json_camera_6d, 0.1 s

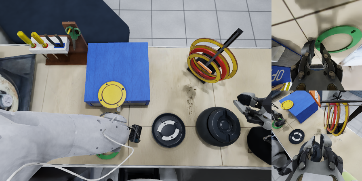R 337 32 532, -60 -45 65, 71 -67 19, 17. L -114 180 720, -17 22 96, -22 94 -25, 14. Camera 753, 0 -28 -96
{"right": {"position": [0.337, 0.032, 0.532], "rotation": [-0.353, -0.584, -0.731, 0.714, -0.673, 0.193], "gripper": 0.017}, "left": {"position": [-0.114, 0.180, 0.720], "rotation": [0.960, 0.259, 0.111, -0.224, 0.941, -0.254], "gripper": 0.014}}

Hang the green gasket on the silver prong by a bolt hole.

{"right": {"position": [0.337, 0.032, 0.533], "rotation": [-0.352, -0.584, -0.731, 0.715, -0.672, 0.193], "gripper": 0.017}, "left": {"position": [-0.116, 0.180, 0.705], "rotation": [0.960, 0.260, 0.109, -0.224, 0.938, -0.265], "gripper": 0.000}}
